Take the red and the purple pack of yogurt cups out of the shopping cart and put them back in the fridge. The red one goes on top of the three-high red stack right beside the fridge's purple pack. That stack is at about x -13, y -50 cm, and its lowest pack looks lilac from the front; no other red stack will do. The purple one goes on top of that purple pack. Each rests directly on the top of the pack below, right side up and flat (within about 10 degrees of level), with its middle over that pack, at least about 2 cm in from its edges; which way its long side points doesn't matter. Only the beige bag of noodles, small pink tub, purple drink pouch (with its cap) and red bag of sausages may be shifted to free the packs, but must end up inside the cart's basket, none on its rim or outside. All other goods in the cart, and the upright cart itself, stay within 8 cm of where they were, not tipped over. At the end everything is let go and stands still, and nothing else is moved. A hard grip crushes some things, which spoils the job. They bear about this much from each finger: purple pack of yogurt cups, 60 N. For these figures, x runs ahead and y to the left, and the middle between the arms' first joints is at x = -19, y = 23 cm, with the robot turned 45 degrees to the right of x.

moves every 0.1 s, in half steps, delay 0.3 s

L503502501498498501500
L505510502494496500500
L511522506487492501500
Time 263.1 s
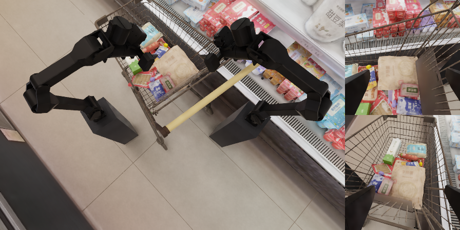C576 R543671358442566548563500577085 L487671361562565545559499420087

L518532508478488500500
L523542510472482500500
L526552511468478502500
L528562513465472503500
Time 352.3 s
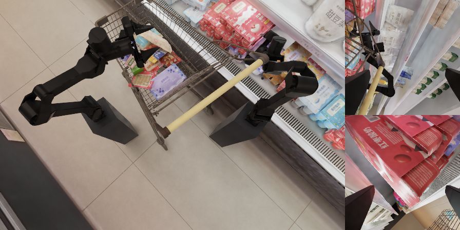C576 R617724404491549587453575453087 L493657361595500532489407534087

R458374529507500540500
R450354520507498546500
R446338504509498550500
R445334485505496552500
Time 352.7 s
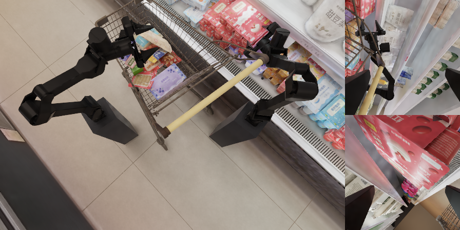C576 R613710409484544589441568456087 L493657361595500532489407534087

R449338468504494548500
R453354456502494544500
R460378451499494537500
R470406456498494529500
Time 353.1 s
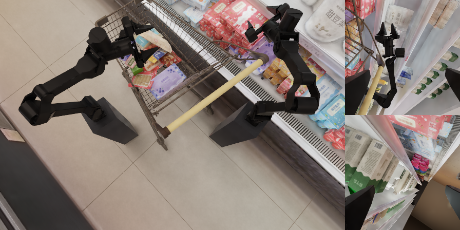C576 R603678410471532590421546459087 L493657361595500532489407534087

R482442471500496517500
R493478488500498506500
R497496499
hold
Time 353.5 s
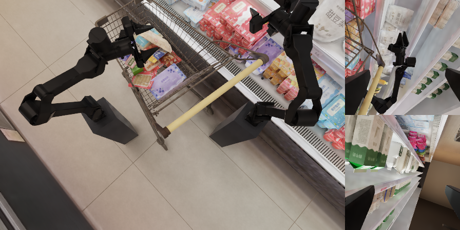C576 R596656402461524589414526456087 L493657361595500532489407534087

hold
hold
hold
hold
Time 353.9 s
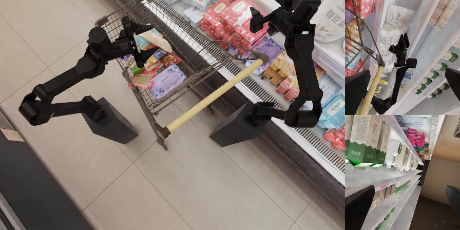C576 R595655401461523589414525456087 L493657361595500532489407534087

hold
R495500498501498497500
R480498493503494492500
R460498486507486484500
R442496478510478475500
R426496471516472468500
R413496459520468462500
R408496450523464459500
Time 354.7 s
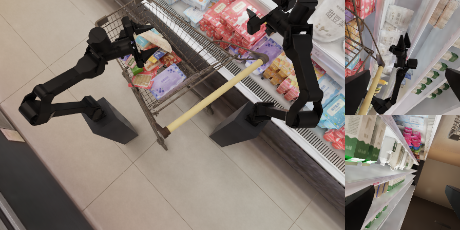C576 R589654399456523587420532450087 L493657361595500532489407534087

R406496440526460458500
R405496432531456458500
R409496426533456459500
R413496420534456461500
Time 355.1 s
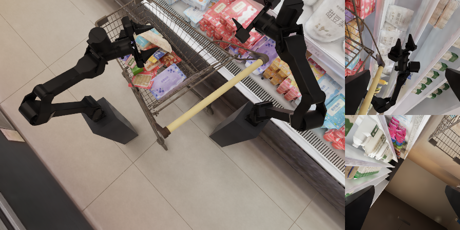C576 R571653391442526577446558440087 L493657361595500532489407534087

R423496418535456463500
R432496419536458467500
R444496423534462472500
R454498432532468477500
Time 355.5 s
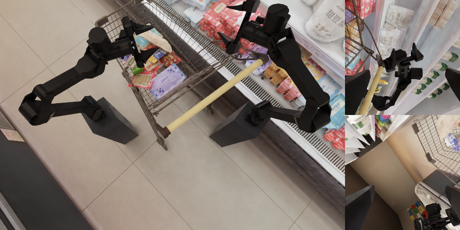C576 R552652376426528561485582444087 L493657361595500532489407534087

R467498442525474482500
R476498456518480486500
R488500475512488493500
R496500491506496498500
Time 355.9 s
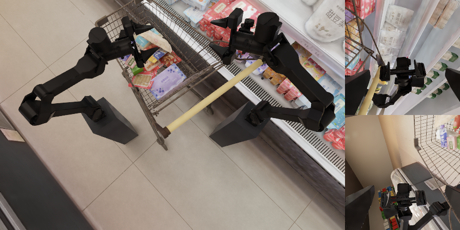C576 R541652361417531547514592464087 L493657361595500532489407534087

hold
hold
hold
hold
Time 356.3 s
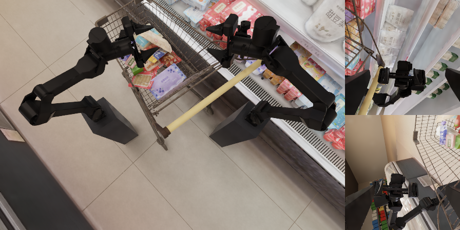C576 R538652356415532543521594473087 L493657361595500532489407534087

L503502501
L505508507501500504500
L510516513504498509500
L514522518508498514500
L518528525509498518500
L521538531511500523500
L524544534513500527500
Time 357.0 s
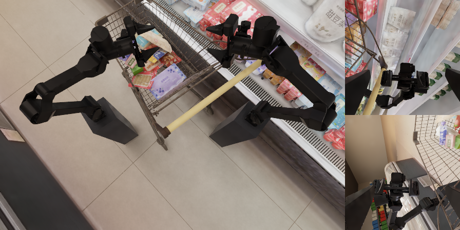C576 R539652356415532543521594473087 L494659363595504532493406532087

L525552537513502529500
L526560539515504533500
L527568541516506537500
L525574542517508538500
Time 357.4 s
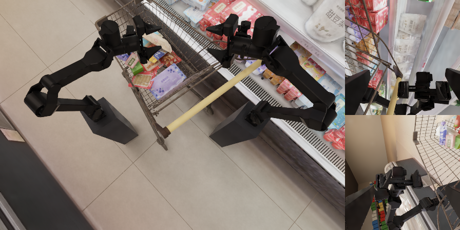C576 R539652356415532543521594473087 L498667369593517533509403525087

L522584541516512541500
L520590540516514541500
L517594538517518543500
L516598535515522544500
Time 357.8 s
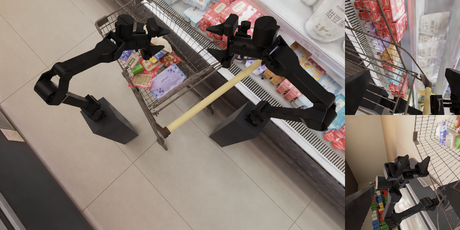C576 R539652356415532543521594473087 L503682377588536531534407513087

L510604532515526544500
L506608526512528541500
L502608523511530539500
L498608518509534539500
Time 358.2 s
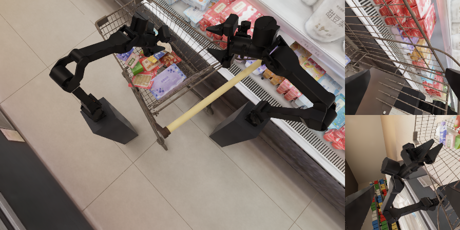C576 R539652356415532543521594473087 L506701384578558524561421496087

L494608513508538538500
L490610506505538535500
L486606501502538532500
L483602500500540528500
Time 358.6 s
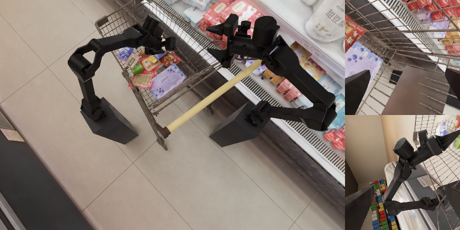C576 R539652356415532543521594473087 L506723388563577512577441476087

L481596495499540524500
L477590492498538522500
L476584488495538519500
L476578488494536517500
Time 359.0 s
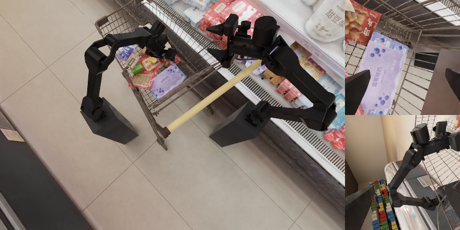C576 R539652356415532543521594473087 L503744387547588497577457453087

L477570485494532513500
L480560486494528511500
L480552486493526509500
L482542488494522507500
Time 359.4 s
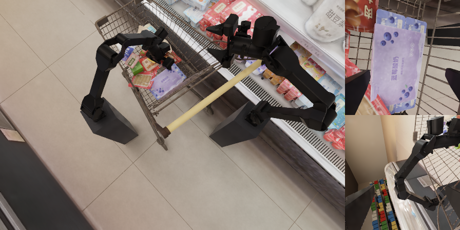C576 R539652356415532543521594473087 L498760385534593483568464436087

L485534489496518506500
L491524493497512503500
L494514496498506501500
L499506498
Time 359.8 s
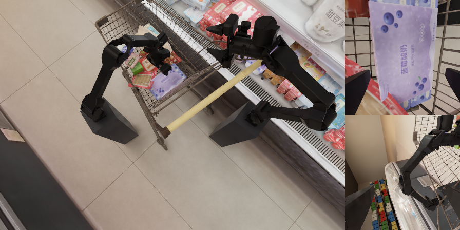C576 R539652356415532543521594473087 L494770382525593474558464427087

hold
hold
hold
hold
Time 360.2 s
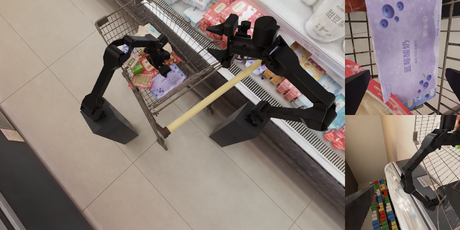C576 R539652356415532543521594473087 L493773381523593472555464425087

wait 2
L498510507500500500491
L498520511500500500491
L497526514500500500486
L497526514500500500491
L498520511500500500495
L497520510500500500486
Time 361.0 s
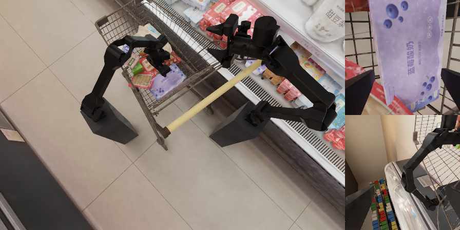C576 R539652356415532543521594473087 L493775382523593472555464425072

L497524508500500500482
L495528508
L497522508
L501522502500500500495
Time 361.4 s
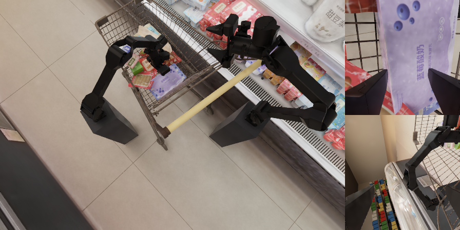C576 R539652356415532543521594473087 L492780384523593472555464425046

L505526496
L504522494
L508512488
L514504482
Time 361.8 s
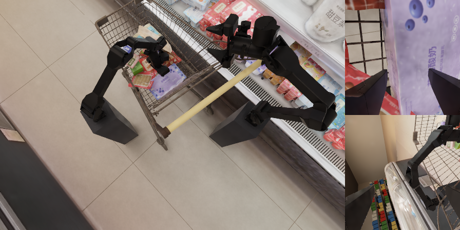C576 R539652356415532543521594473087 L491784385523593472555464425045

L514502482
L514500482
L515500477
L515500479
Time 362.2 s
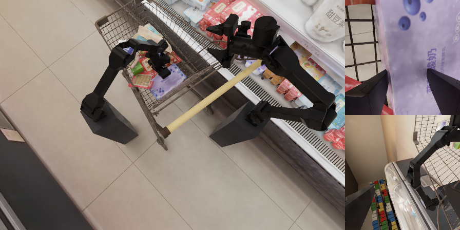C576 R539652356415532543521594473087 L493787382523593472555464425044

L515500479
L517500478
L514500480
L509490486
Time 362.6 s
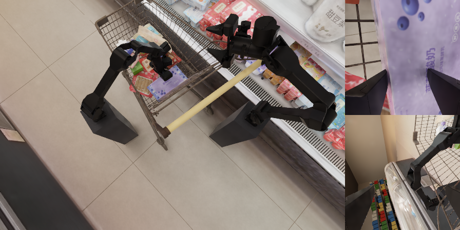C576 R539652356415532543521594473087 L496787379523593472555464425044

L509480484
L511472483
L511470483
L506482487
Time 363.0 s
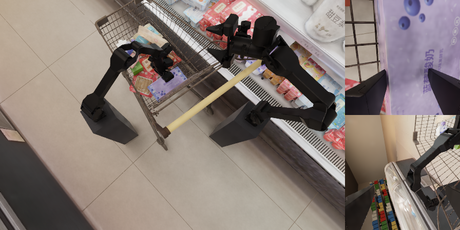C576 R539652356415532543521594473087 L498785377522594474556466425046

L506482489
L509476486
L510478487
L509478486
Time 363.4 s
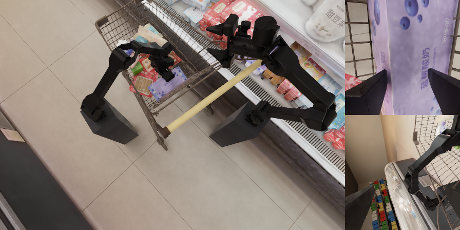C576 R539652356415532543521594473087 L498781376522594474556466425046

L512474482
L512478482
L514480482
L515476479
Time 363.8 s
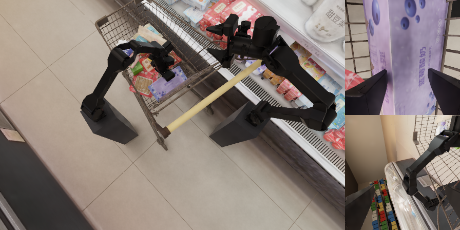C576 R539652356415532543521594473087 L499777375522594474557466425046

L515478479
L517482476
L517482476
L513486478
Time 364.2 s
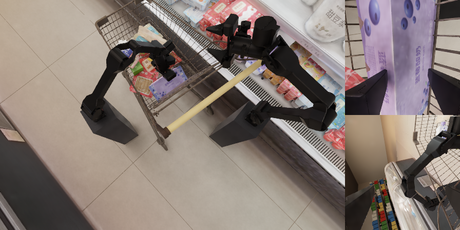C576 R539652356415532543521594473087 L501773373522594474556467425046

L511490483
L508496486
L508496486
L507496484
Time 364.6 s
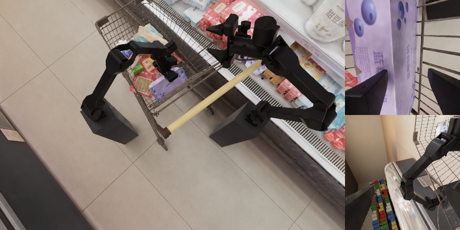C576 R539652356415532543521594473087 L503769370522594474556466425046

L508496486
L506498489
L503500492
L502502493
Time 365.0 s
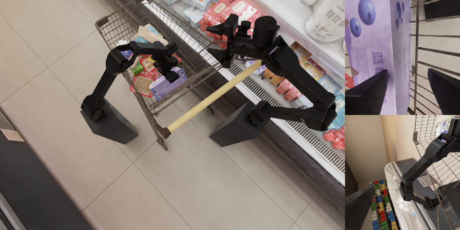C576 R539652356415532543521594473087 L504768369522594473556465425046

L500502496
L500502496
L500502496
L500502496
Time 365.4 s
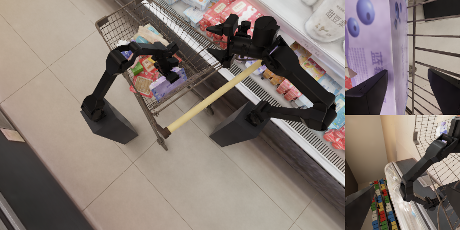C576 R539652356415532543521594473087 L505768368523594473556465425045

hold
L505500492
L513500484
L514502480
L514502480
L506502489
hold
L492498512500500500510
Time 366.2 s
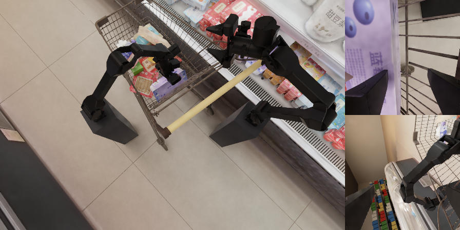C576 R539652356415532543521594473087 L507767364523593472555464425045

L485490521502500499510
L486490520503500501505
L486498520503500501530
L485504523503498501533
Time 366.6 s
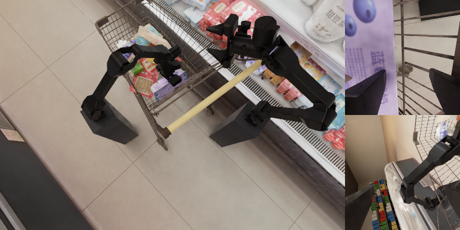C576 R539652356415532543521594473087 L507767363523593471555463425053

L481508529503498501519
L481506529
L480506527
L480506527503498501500
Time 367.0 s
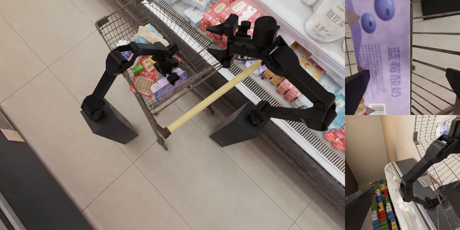C576 R539652356415532543521594473087 L504767367522593472556464425088

L482506524
L491502516
L497500508
L503510501
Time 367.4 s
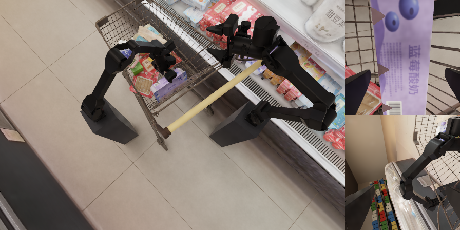C576 R539652356415532543521594473087 L501769371522594472556465425085

L504522499
L507528497
L505528496
L506526498
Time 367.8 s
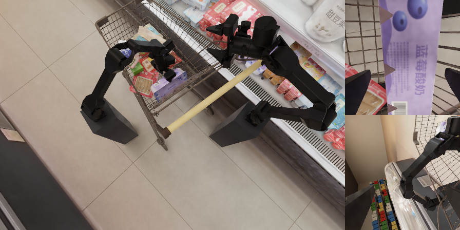C576 R539652356415532543521594473087 L500770372522594473556465425085

L503514501
L504516500503498501495
L506522498502498499495
L505526496
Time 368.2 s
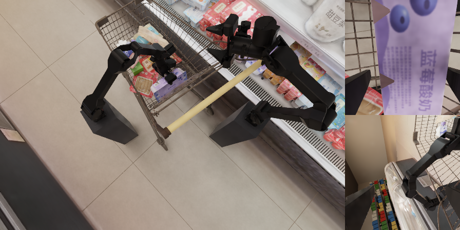C576 R539652356415532543521594473087 L501776370522594473556465425085

L507526495
L507526497
L506524500
L503512503501500502491
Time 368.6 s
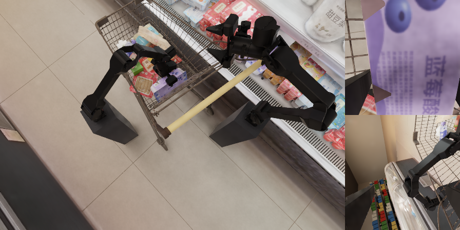C576 R539652356415532543521594473086 L502780369522594473556465425080

L502502506501500502491
L500496506502500499488
L498498505502498499489
L500500504
